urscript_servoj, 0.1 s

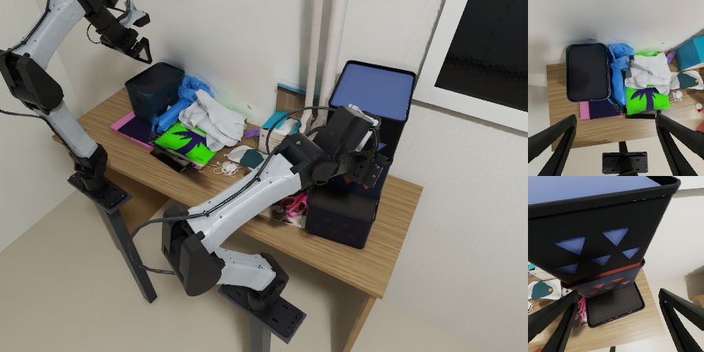R joints -19 52 65 -47 -15 -10, 280 -361 306, 84 -1 -55, -2 -100 0, 98. L joints 13 78 99 -83 6 11, 281 353 313, 49 0 -87, 0 -100 0, 98. Camera -321 -546 869, 56 40 -73, 59 -81 1
servoj([-0.3288, 0.9154, 1.1394, -0.8250, -0.2608, -0.1755]) # right
rq_move(0) # right
servoj([0.2203, 1.3549, 1.7359, -1.4493, 0.1098, 0.1890]) # left
rq_move(0) # left

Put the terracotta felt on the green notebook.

servoj([0.1892, 1.3398, 1.7103, -1.4417, 0.0946, 0.1769]) # left
